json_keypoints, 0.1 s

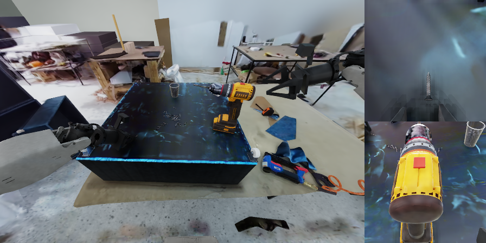R 550 -259 249, 31 85 -44, 94 -34 0, 89. L 501 311 16, 56 -34 -76, -56 -83 -4, 26. Base. Head 0 43. Camera 157 62 450, 72 0 -69, -1 -100 -1
{"right": {"points": [513.0, -360.6, 301.7, 498.9, -240.3, 249.5, 601.3, -277.9, 249.3]}, "left": {"points": [434.4, 352.3, 106.6, 488.6, 292.4, 15.0, 514.4, 330.5, 16.8]}, "base": [0.0, 0.0, 0.000], "head": [0.000, 0.756]}

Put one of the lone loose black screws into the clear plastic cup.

{"right": {"points": [513.0, -360.5, 301.7, 498.7, -240.3, 249.4, 601.6, -278.1, 249.2]}, "left": {"points": [438.9, 344.9, 103.2, 493.0, 283.7, 12.4, 518.8, 321.1, 14.0]}}
